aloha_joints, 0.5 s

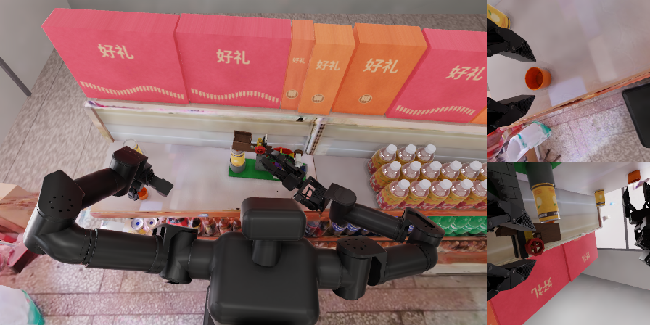R joints -51 -67 78 -132 22 7 -23, 424 -3 190, 57 79 21, 1 -27 96, 52. L joints -16 132 -33 -134 9 10 -51, 304 489 63, 11 28 -95, -94 35 -1, 60. Camera -167 46 1088, 53 3 -85, 8 -100 1
[-0.274, 2.296, -0.582, -2.330, 0.154, 0.170, -0.890, 0.59, -0.896, -1.178, 1.360, -2.309, 0.381, 0.123, -0.409, 0.50]

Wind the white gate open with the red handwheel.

[-0.274, 2.296, -0.582, -2.330, 0.154, 0.170, -0.890, 0.59, -0.909, -1.141, 1.354, -2.294, 0.375, 0.139, -0.390, 0.51]
